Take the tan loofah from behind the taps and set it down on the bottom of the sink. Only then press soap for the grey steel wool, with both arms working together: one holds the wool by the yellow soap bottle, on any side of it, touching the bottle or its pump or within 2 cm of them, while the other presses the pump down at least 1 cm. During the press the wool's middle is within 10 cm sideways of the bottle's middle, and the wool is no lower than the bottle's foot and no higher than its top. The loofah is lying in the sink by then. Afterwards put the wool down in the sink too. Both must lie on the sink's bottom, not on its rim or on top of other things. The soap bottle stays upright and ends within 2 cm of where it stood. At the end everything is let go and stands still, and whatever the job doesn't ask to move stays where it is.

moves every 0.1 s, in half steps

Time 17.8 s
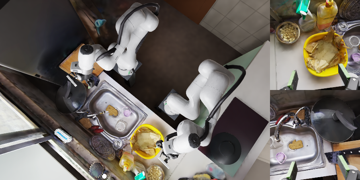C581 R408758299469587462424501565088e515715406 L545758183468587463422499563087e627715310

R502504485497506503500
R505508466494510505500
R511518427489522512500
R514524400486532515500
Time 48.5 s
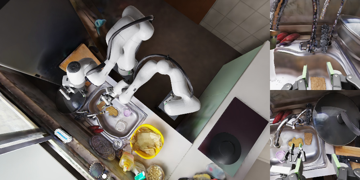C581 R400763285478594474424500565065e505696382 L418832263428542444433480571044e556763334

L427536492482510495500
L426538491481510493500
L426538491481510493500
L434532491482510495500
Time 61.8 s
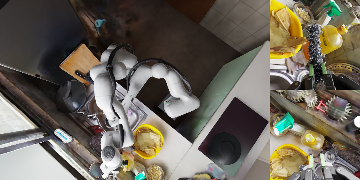C581 R476762159509589454400508495017e460706309 L474805194532544416455429446018e543751325

R477458565497508500529 L500502628525540502490
R476458566497508500522 L500500625525540502490
R479464558498508501524 L495508619527536500490e605442517
R485468547500506500515 L491514617527534498490e586446502
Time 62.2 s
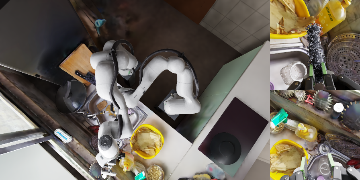C581 R469753174504588453400506503053e464696324 L472805225505562422438440449018e569735331

R494478529499504498511 L477528608529526496490
R496484520 L470538603533520492490
R502490506 L458550592536512487490
R506494500 L449560587537506484490
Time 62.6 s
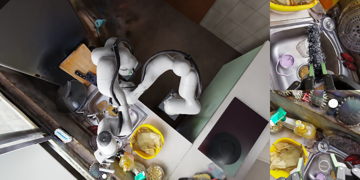C581 R467752178503588453400506505060e466693328 L466814247500579439428458445018e571724326

R506494498 L439576582537500478490
R506494498 L434582579538496477490e387502453
R506492498 L428586573536492477490e380528456
R506492498 L430590572534490478490
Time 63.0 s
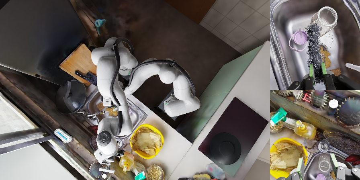C581 R467752177503588453400506505060e466693328 L455828262513591460425483436018e553723317

R504494499 L435600562524482485490
L437602550515474490490
L445608537505468493490
L449610533500466494490
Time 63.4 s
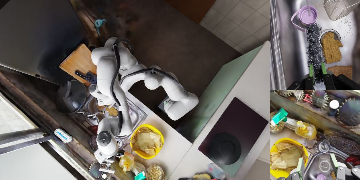C581 R468751177504588453400507504060e466693328 L442854273529593476440498420018e531742310

L463602519500476497490e445598476
L472596511502486499490e462586480
L486588505500494500490
L490584504
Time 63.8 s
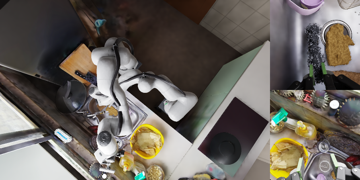C581 R468751177504588453400507504060e466693328 L438875275532592479447499415018e523760306

L489566502
L486552505
L485538510
L488540511
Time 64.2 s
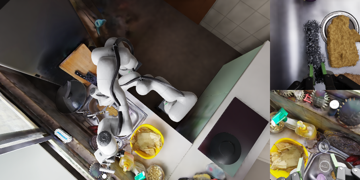C581 R468751177504588453400507504060e466693328 L436886276532592479447499415018e521769303

L489538509
L490534506
L491522502
L492512499
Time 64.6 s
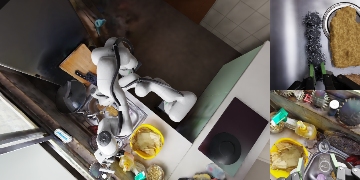C581 R468751177504588453400507504060e466693328 L435892277532592479447499415016e519774300

L494504500
L494502500
L494502500
L494502500
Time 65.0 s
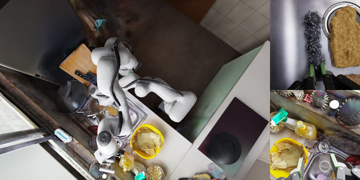C581 R468751177504588453400507504060e466693328 L435893277533592479448500415016e519774300

L494502500
L496500501
hold
hold
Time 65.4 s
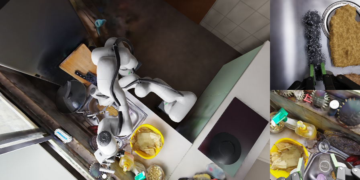C581 R468751177504588453400507504060e466693328 L435893277532593479448499415016e519774299

hold
hold
L501500502500500500520
L501500502500500500521
L501500502500500500521
